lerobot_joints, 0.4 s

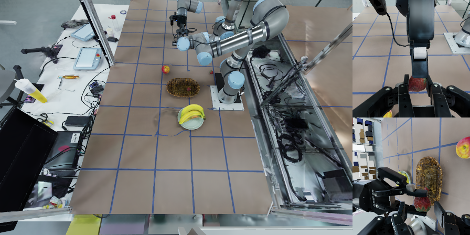R joints 101 -92 120 -133 -37 18, 395 57 294, -1 82 -58, 1 -57 -82, 54. L joints -83 -80 -123 -78 36 103, 397 72 279, 0 -82 -57, -100 0 0, 32. Camera 454 1131 1030, -3 -48 -88, -100 -1 4
{"right_j1.pos": 100.7, "right_j2.pos": -92.0, "right_j3.pos": 120.1, "right_j4.pos": -133.0, "right_j5.pos": -36.9, "right_j6.pos": 18.0, "right_grip.pos": 62, "left_j1.pos": -82.5, "left_j2.pos": -79.5, "left_j3.pos": -122.9, "left_j4.pos": -78.2, "left_j5.pos": 35.7, "left_j6.pos": 103.4, "left_grip.pos": 37}

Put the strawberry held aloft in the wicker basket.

{"right_j1.pos": 97.9, "right_j2.pos": -95.0, "right_j3.pos": 119.5, "right_j4.pos": -125.9, "right_j5.pos": -36.3, "right_j6.pos": 13.5, "right_grip.pos": 61, "left_j1.pos": -80.5, "left_j2.pos": -78.4, "left_j3.pos": -121.4, "left_j4.pos": -83.5, "left_j5.pos": 36.2, "left_j6.pos": 106.8, "left_grip.pos": 0}
